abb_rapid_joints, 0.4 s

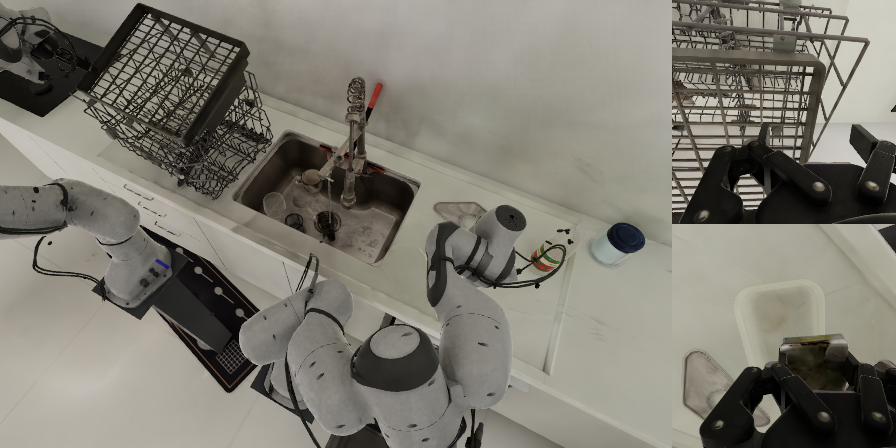R joints -124 48 86 -136 -53 125 -41, 395 -583 362, 6 11 -99, -61 79 4, 61. L joints 3 -37 42 -136 6 130 41, 352 653 638, 49 2 -87, 0 100 2, 89. Camera -160 -481 1370, 45 24 -86, 47 -88 0
T_ROB_R: MoveAbsJ [-123.5,48.2,85.7,-135.7,-52.8,124.8,-40.8], vmax, fine, tool0;
T_ROB_R: g_MoveTo 60.8;
T_ROB_L: MoveAbsJ [3.3,-37.4,42.5,-136.0,6.2,129.6,40.6], vmax, fine, tool0;
T_ROB_L: g_MoveTo 88.8;

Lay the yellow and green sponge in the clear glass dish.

T_ROB_R: MoveAbsJ [-120.0,51.2,79.5,-133.5,-58.7,130.4,-44.5], vmax, fine, tool0;
T_ROB_R: g_MoveTo 21.5;
